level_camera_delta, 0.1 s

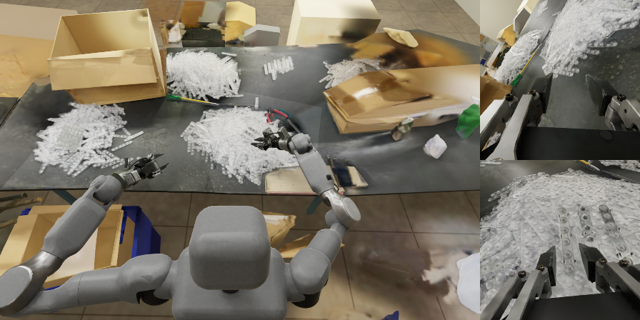R 107 1073 825, -67 58 47, 57 -1 82, 33. L -312 944 619, 47 46 75, 42 64 -65, 44. Camera 1140, 2 83 55, 100 -3 0

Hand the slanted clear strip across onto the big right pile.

R506467495500500500501 L500500500500500500501
